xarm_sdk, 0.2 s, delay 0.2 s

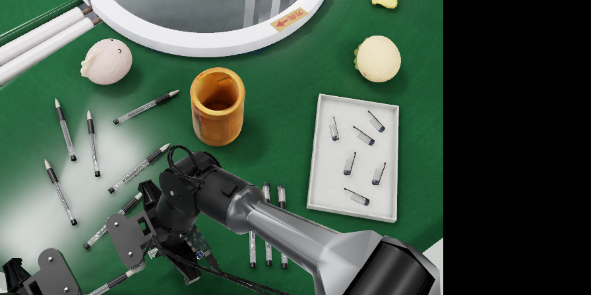R 228 74 68, -12 26 -96, -88 -48 -2, 12. L 133 207 75, 22 -30 -93, 83 55 2, 5. Camera 7 -9 850, 45 -1 -89, 0 -100 2
right.set_servo_cartesian([228.1, 74.2, 68.4, -178.6, 16.8, -60.9])
right.set_gripper_position(126)
left.set_servo_cartesian([133.2, 207.4, 74.6, 179.1, 22.0, 123.3])
left.set_gripper_position(53)

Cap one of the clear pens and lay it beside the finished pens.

right.set_servo_cartesian([223.6, 76.5, 69.7, -179.9, 18.1, -61.9])
right.set_gripper_position(0)
left.set_servo_cartesian([138.8, 204.4, 72.4, 179.6, 22.1, 124.0])
left.set_gripper_position(0)
